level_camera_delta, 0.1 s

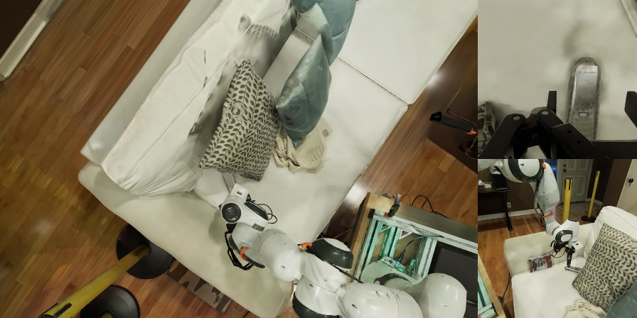R -17 1451 -107, 3 100 5, -93 5 -35, 69. Camera 1658, 0 100 5, 100 0 0

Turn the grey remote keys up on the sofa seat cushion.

R493504503499503500501
